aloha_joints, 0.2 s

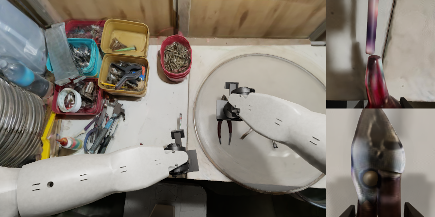R joints -41 -38 89 67 -109 -32 -35, 502 -230 49, 9 0 -100, 1 -100 0, 40. L joints 29 21 -88 -83 122 7 -58, 308 -81 71, -2 -15 -99, 19 -97 15, 29. Torso joints -30. Base. Camera 297 -54 777, 28 9 -96, 8 -99 -7
[0.503, 0.375, -1.529, -1.441, 2.137, 0.122, -1.007, 0.32, -0.711, -0.664, 1.550, 1.177, -1.895, -0.555, -0.612, 0.44, -0.030, 0.000, 0.000, 0.000]

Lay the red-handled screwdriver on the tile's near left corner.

[0.483, 0.328, -1.519, -1.408, 2.140, 0.087, -1.006, 0.00, -0.711, -0.664, 1.550, 1.177, -1.895, -0.555, -0.612, 0.00, -0.030, 0.000, 0.000, 0.000]
